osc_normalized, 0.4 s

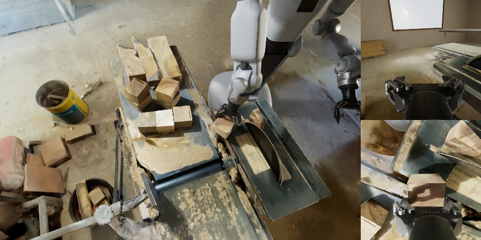R 518 -334 68, 17 -8 -98, 67 74 6, 84. L 539 227 113, 95 -12 -27, -13 -99 -3, 102. Camera 923 -545 918, -45 0 -89, 0 100 0

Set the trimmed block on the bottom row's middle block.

[-0.004, -0.004, -0.004, -0.002, 0.005, -0.002, -0.31, 0.000, 0.000, 0.000, 0.000, 0.000, 0.000, -1.00]
